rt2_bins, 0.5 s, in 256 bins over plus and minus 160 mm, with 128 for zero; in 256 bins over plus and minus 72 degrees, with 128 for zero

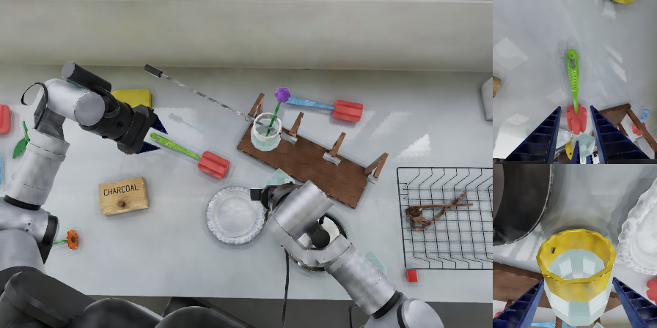R 414 14 39, 26 15 -95, -47 89 1, 93. L 384 350 85, 23 -31 -92, 97 -2 25, 42. Camera 196 3 1002, 24 12 -96, 45 -89 0

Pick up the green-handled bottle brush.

0 116 115 163 128 128 128 24 128 128 128 128 128 128 151
